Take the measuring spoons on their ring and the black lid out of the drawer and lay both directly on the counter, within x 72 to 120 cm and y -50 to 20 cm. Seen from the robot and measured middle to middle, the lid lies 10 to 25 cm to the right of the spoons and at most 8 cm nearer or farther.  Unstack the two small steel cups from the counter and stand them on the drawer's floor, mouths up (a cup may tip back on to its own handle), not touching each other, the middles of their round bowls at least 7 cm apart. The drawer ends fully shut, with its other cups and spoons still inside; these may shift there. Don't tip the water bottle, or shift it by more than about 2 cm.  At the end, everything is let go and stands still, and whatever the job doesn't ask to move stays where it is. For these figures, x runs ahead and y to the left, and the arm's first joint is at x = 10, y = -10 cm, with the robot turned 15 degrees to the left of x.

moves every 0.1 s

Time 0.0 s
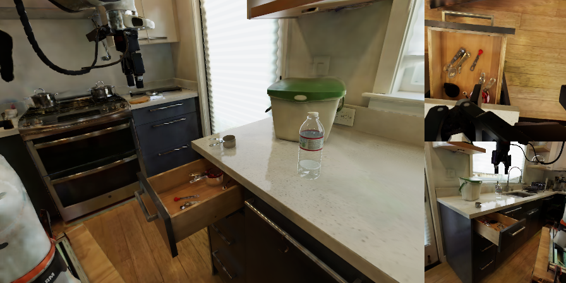C523 R436525429497600497440501580089e391459320

R503514496
R506528491
R507529491
R509535488501501500500
R510537486
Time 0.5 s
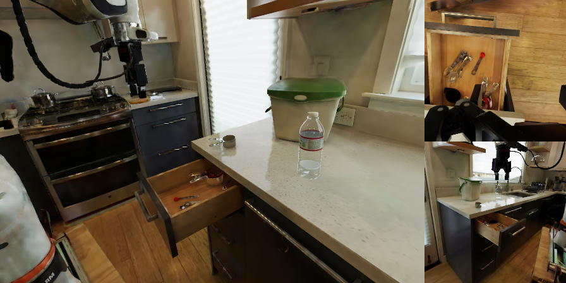C523 R437534427496600495441502581089e391459320

R511541483502501499500
R508532485
R508533484
R509534483502501499500
R510538482
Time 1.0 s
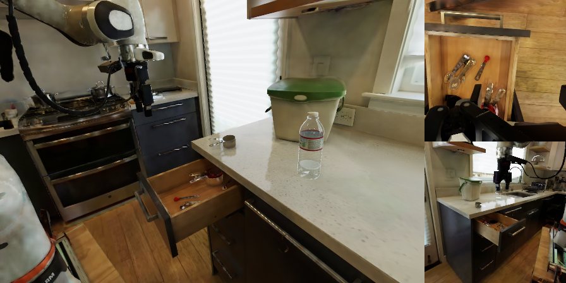C523 R440549423496600495442502582089e391459320

R509530484
R509532484503501499500
R509534485503501499500
R510539483
R508530486
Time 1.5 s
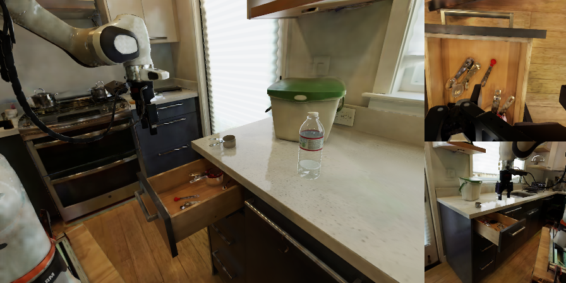C523 R443563418497600496444502583089e392459320

R508532486
R509535487502501500500
R511541487
R509534489
R509535490
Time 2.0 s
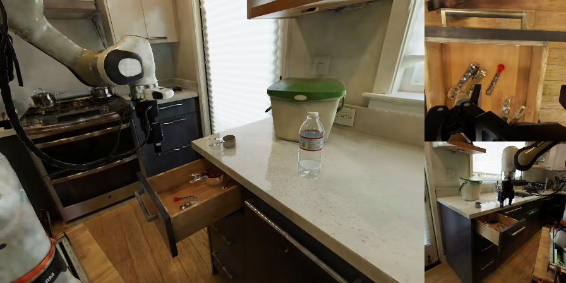C523 R445576413497600496445501583089e393459322

R510537490502501500500
R511542488
R510534490
R510535489
R511537490501501499500
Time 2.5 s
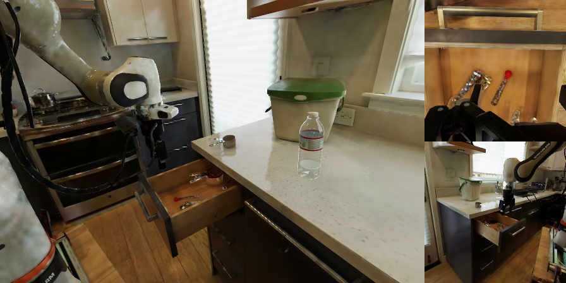C523 R448590410496600498446500584089e398459326

R512542489
R510535490
R509537491
R509540493
R509541494
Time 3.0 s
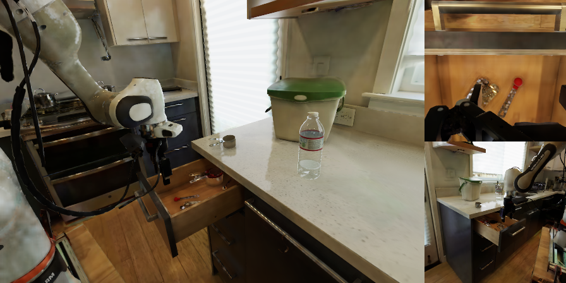C523 R450604407497600498447500585089e405460334

R506544494
R502545495
R495534493
R489523490
R485511488
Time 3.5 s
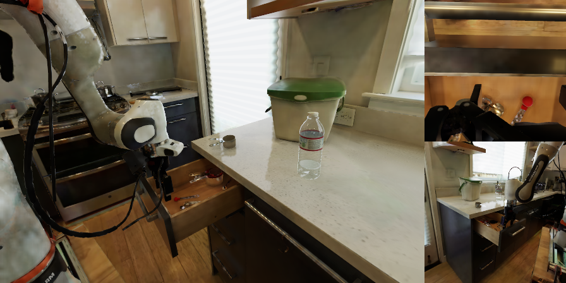C523 R448617403496600497446500584089e413463342

R482502487
R475498485
R469495481
R461495475
R457495473
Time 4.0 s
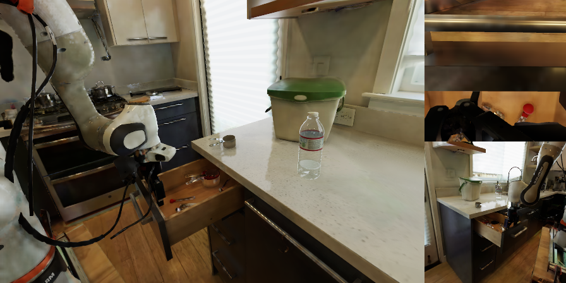C523 R441619399496600498447500585089e410462340

R459495473
R470495479
R476495482
R481495485
R483495487
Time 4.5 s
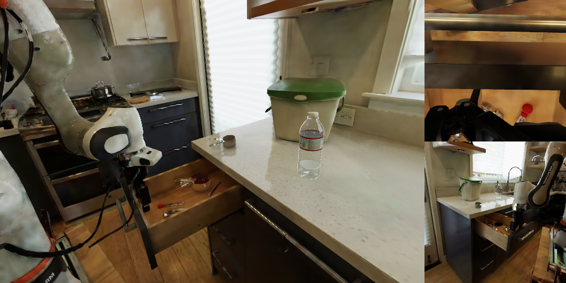C523 R432618394496600498446500584089e404460336

R484495488
R485496488
R485496488
R485497488
R486497489
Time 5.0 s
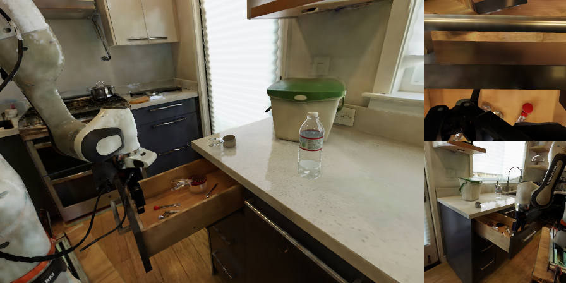C523 R428618392497600498447500584089e402460334

R488497490
R490497492
R492497493
R494497494
R494497494
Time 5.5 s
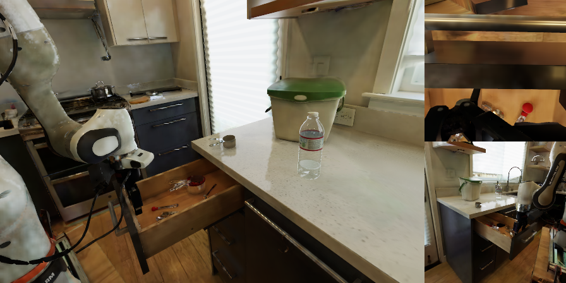C523 R427618391497600498446500584089e400460332

R494497494
R494497495
R495498495
R496498496
R498499497
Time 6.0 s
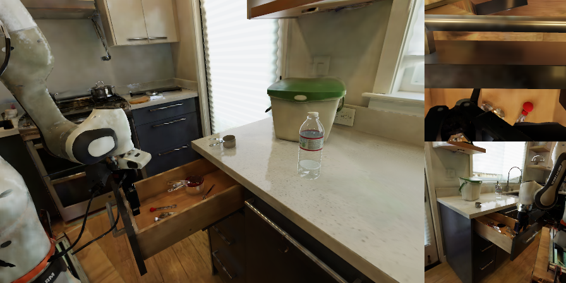C523 R425617390498600498447500585089e399459331

hold
hold
hold
hold
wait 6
R510503503500507501460
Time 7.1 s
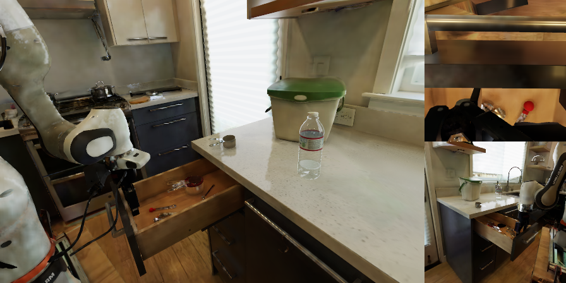C523 R425617389498600498447500585088e399459330

R520504504500512500460
R533507506500519500460
R543509509500523499460
R548510511501525498463
R550512513501525498473
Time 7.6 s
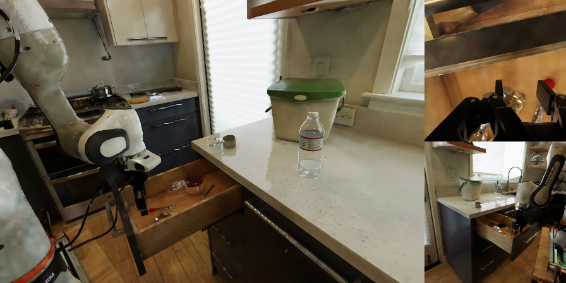C523 R436619389498600498470502595040e404460334

R548513513502524498484
R543512513502522499494
R538511512502519499500
R527508510502512499500
R523506509502510498500
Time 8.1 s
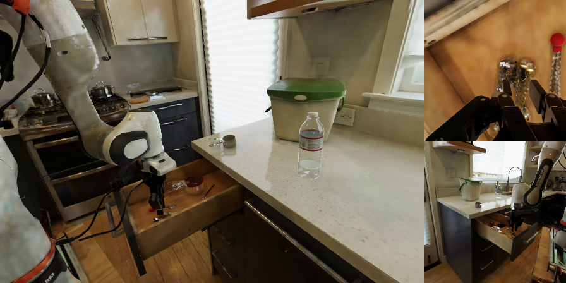C523 R448622391498600498494502600029e414462340

R521505508502508498500
R521504507502508498500
R520504506502507498500
R520504506501506498500
R519504505501506498500
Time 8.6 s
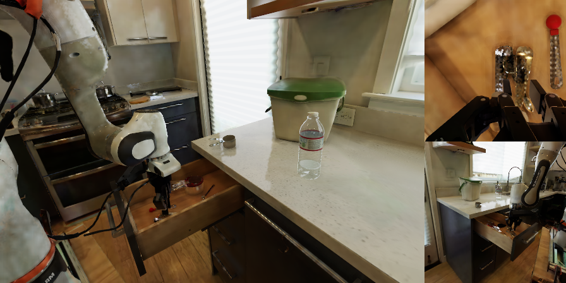C523 R452623392498600498504502600029e417463341

R519503505501506498500
R518503505502505498500
R515503504502503498500
R512502504501502498500
R510502503
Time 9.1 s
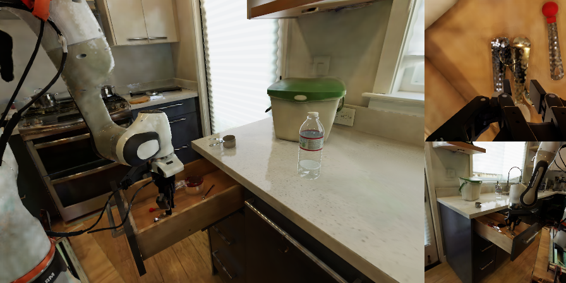C523 R455623393499600499509502600029e419464342

R509501503
R509501503
R509500503
R507501503
R505501502
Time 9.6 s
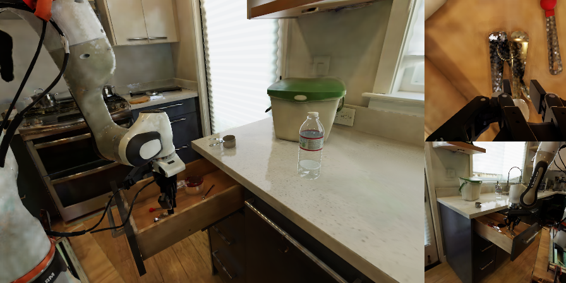C523 R457623393500600499509501600029e420464343

R502501501
hold
hold
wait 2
R501505500
R502510500
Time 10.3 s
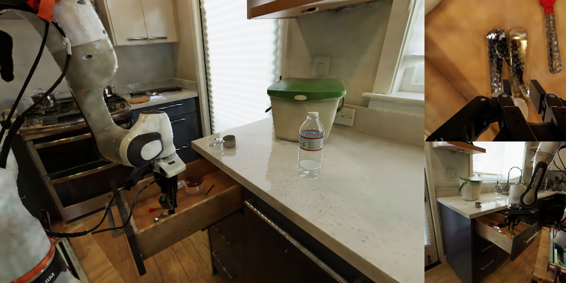C523 R457624394500600500509500600029e421465343

R502514500
R501517501500499501500
R500515502
R499513503
R499508503
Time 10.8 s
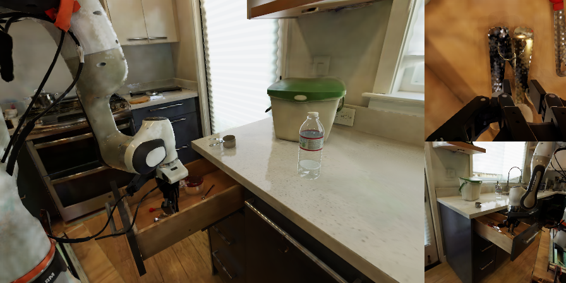C523 R458629393500600500508500600029e425467346

R498504503
R498502503
R498500502
R498500502
R498500502
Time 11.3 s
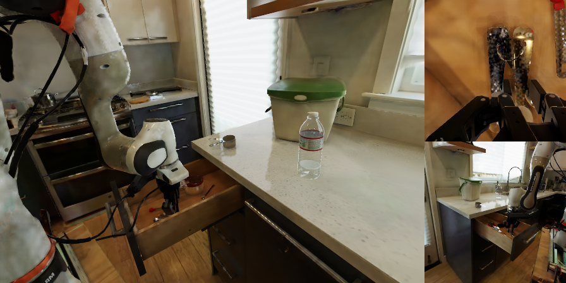C523 R458630393500600500508500600029e426468347

R498500502500500499472
R499500501500500500472
R499500500500500500475
R500500499500500500485
R500500499500500500487
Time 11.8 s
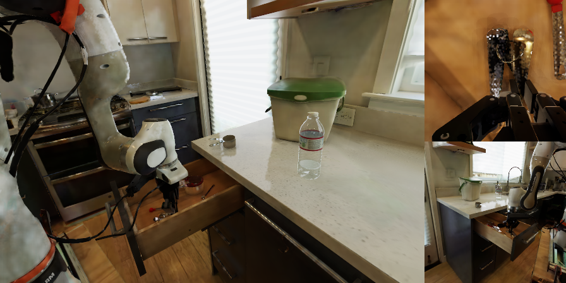C523 R458630394500600500508500600014e425467347

R500500499500500500487
R500500499500500500487
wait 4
R500489500
R500478500
R500457499
R499439497
R499422495
R497412492
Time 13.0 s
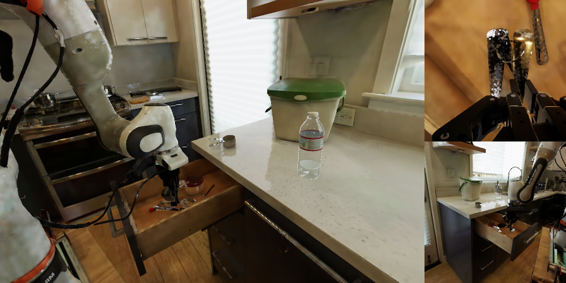C523 R459616396499600500510500600014e416463340

R495432490
R493456490
R490479490
R489493492
R490498494
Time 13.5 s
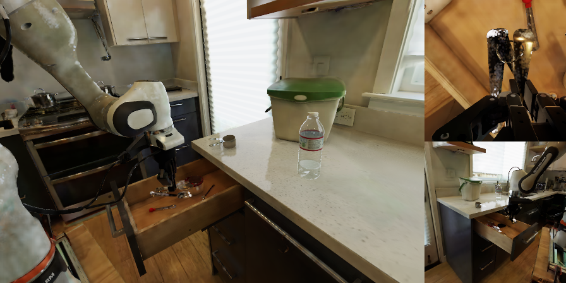C523 R460603395502600500509499600014e401459329

R492498496
R495496498
R497496498
R500496498
R501497498
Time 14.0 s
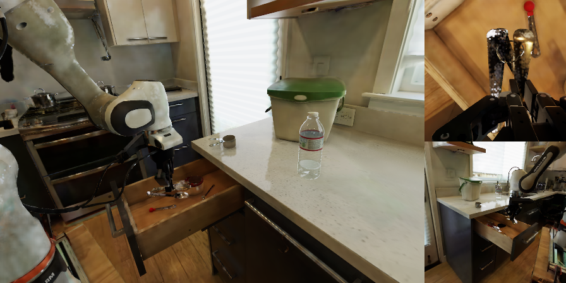C523 R457602394500600500508500600014e400459328

R502499498
hold
hold
hold
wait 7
R508489506500498500490
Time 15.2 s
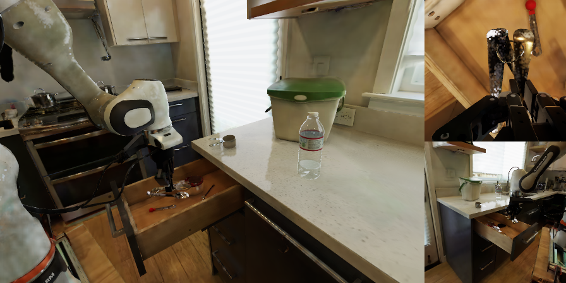C523 R458602394500600500508500600014e399459328

R515476511500497500490
R526470518500495500490
R535468522500495500490
R539470523500495500490
R532480516499496500490
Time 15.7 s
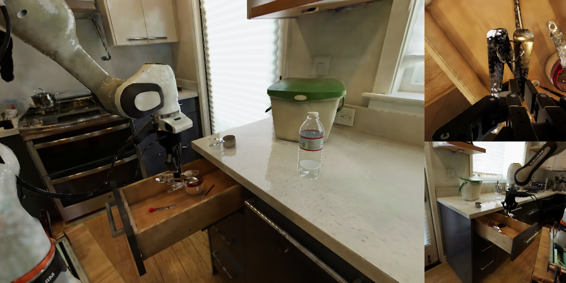C523 R466592400501600502503498600014e400459328

R534487517498495501490
R537491519498495501490
R543491523498494501490
R536495519498495501490
R538496520497495501490
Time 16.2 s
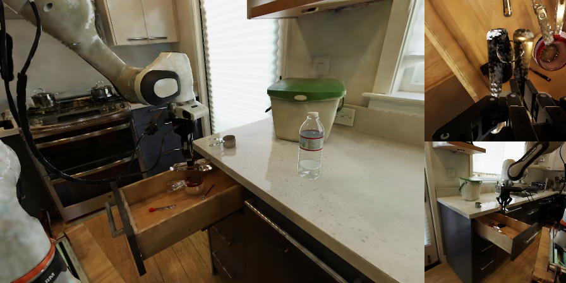C523 R477587407501600502497498600014e407460332

R540497522497495501490
R545495525497494500490
R538497520498496500490
R540498520498496500490
R541499521497495500490
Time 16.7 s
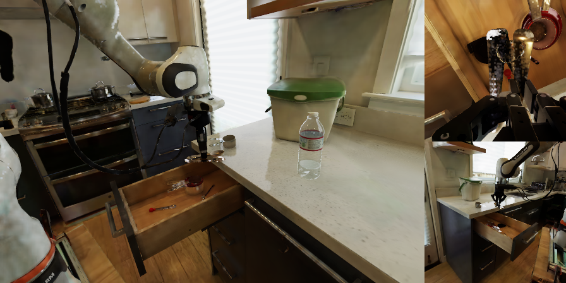C523 R489584415500600502492498600014e416462338

R546497524497494500490
R538499519497495500490
R541500520497495500490
R543501521497495500490
R547501524497495500490
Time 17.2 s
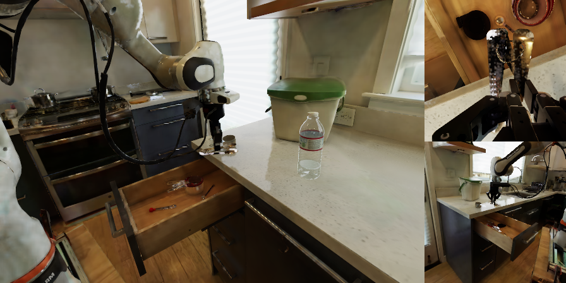C523 R501582423500600502485498599014e425466343

R540502520497496500490
R541504521497496500490
R543505522497495500490
R548504524497494499490
R541505519497495499490
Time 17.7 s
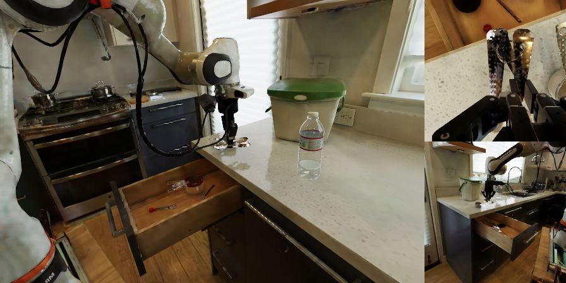C523 R514581431499600502480498598014e435473350

R542507520497496499490
R543509521497495499490
R545509523497495499490
R540509520497496499490
R534516515497497499490
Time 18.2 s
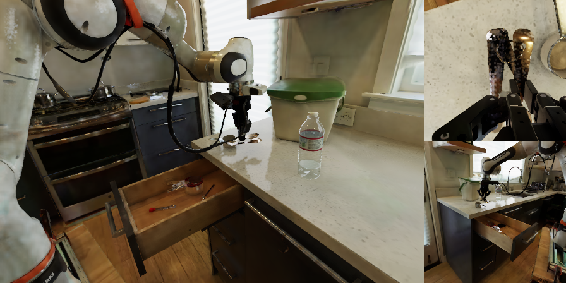C523 R525581439499600503475497597014e444481355

R527521511497497499490
R521523507497498499490
R517522505496498498490
R515519503496499498490
R514516503496499498490
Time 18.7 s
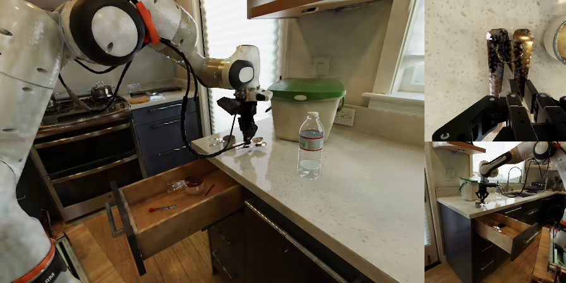C523 R530587441498600503473497596014e449487359

R513514503497499498490
R512513502497498498490
R511513502497498498490
R510512501496499497490
R509510500496499497490
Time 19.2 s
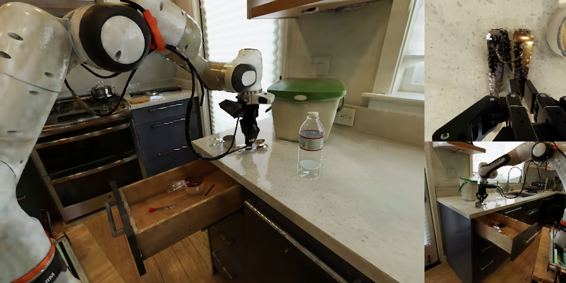C523 R532590443498600503472497596014e451490360

R508508500496499497490
R507507500497500497514
R507506499497500498514
R507506499497500498514
R506506499497500498505
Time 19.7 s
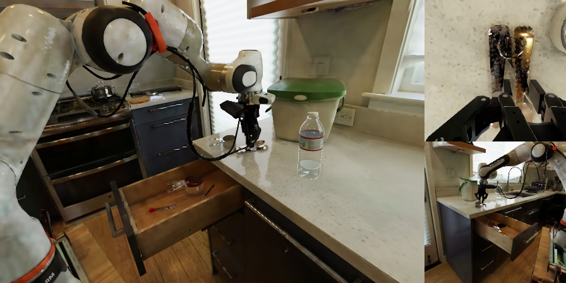C523 R533591443499600502471498596028e451491361

R503506499
R501504500
hold
hold
hold
